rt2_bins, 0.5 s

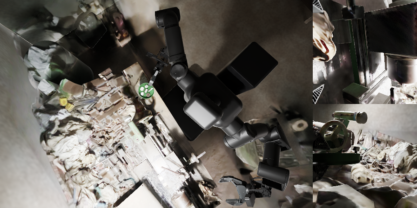R 115 -349 86, 94 34 -7, 1 -22 -98, 21. L 264 428 230, 74 -33 -58, -39 -92 2, 108. Camera 282 -90 1292, -9 -10 -99, -74 67 0

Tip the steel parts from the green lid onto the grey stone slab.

0 132 105 130 117 130 144 255 128 128 128 128 128 128 0
